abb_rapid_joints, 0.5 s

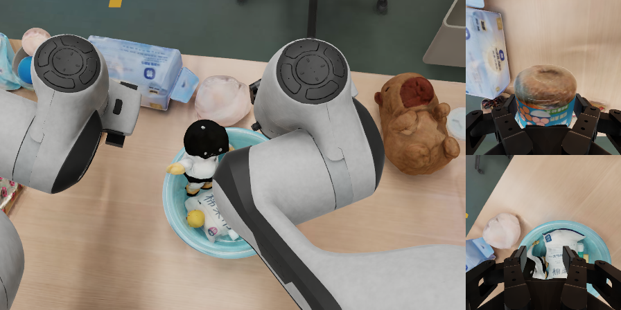R joints 18 -11 16 -143 2 141 35, 411 9 237, 14 6 -99, -74 -65 -14, 46. L joints 17 -21 -11 -161 18 145 38, 382 331 192, 8 26 -96, -100 2 -8, 69. Camera 142 27 1020, 27 5 -96, 18 -98 0
T_ROB_R: MoveAbsJ [17.6,-11.1,15.5,-143.1,2.2,140.7,34.9], vmax, fine, tool0;
T_ROB_R: g_MoveTo 46.3;
T_ROB_L: MoveAbsJ [17.3,-21.3,-11.0,-160.6,18.5,144.7,37.6], vmax, fine, tool0;
T_ROB_L: g_MoveTo 69.0;

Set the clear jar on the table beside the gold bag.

T_ROB_R: MoveAbsJ [20.6,-8.7,21.5,-140.1,0.3,139.7,45.5], vmax, fine, tool0;
T_ROB_L: MoveAbsJ [24.4,-11.6,-6.3,-158.3,26.1,152.2,41.9], vmax, fine, tool0;
T_ROB_L: g_MoveTo 28.9;
